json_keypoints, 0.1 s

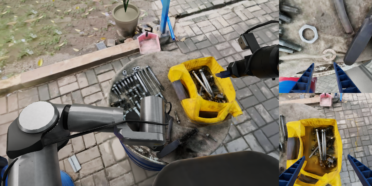R 452 -348 188, 47 5 -88, 12 -99 1, 101. L 252 4 30, 0 0 -100, -72 -69 0, 46. Camera 139 51 732, 44 -6 -89, -14 -99 0
{"right": {"points": [395.7, -353.8, 293.9, 444.2, -287.8, 187.5, 459.1, -407.4, 188.4]}, "left": {"points": [251.8, 4.4, 150.3, 228.5, -18.8, 30.3, 276.0, 26.9, 30.3]}}

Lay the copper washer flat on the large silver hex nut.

{"right": {"points": [395.6, -354.1, 293.5, 444.2, -287.7, 187.3, 459.2, -407.7, 188.0]}, "left": {"points": [248.6, -14.5, 138.9, 225.5, -37.6, 18.7, 273.7, 8.4, 19.0]}}
